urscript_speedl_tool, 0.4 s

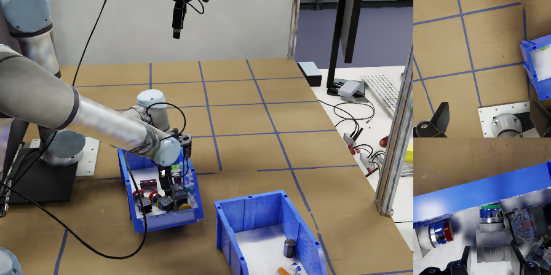R -115 932 1211, 13 99 0, 4 0 -100, 48. L -91 555 1526, -11 99 3, -6 2 -100, 88. Camera 990, 0 53 85, 100 0 0

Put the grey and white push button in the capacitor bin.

speedl(in_tool([0.000, 0.000, -0.001, 0.00, 0.00, 0.00]), a=5) # right
rq_move(254) # right
speedl(in_tool([0.000, 0.000, 0.000, 0.00, 0.00, 0.00]), a=5) # left
rq_move(0) # left
